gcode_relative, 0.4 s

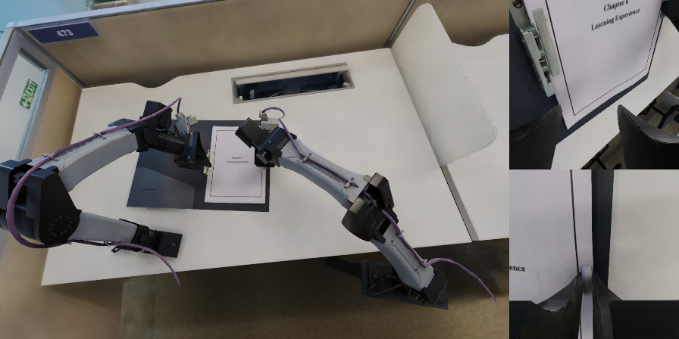R 323 53 19, 39 11 -91, 10 -99 -8, 9. L 268 253 73, 12 -63 -77, 3 -77 64, 55. Camera 51 2 715, 32 11 -94, 14 -99 -7

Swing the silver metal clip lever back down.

T1 G91 G1 X1.7 Y1.4 Z10.2 A0.3 B-0.3 C0.1 S21.5
T2 G91 G1 X0.1 Y0.2 Z0.6 A0.0 B0.2 C0.0 S26.4
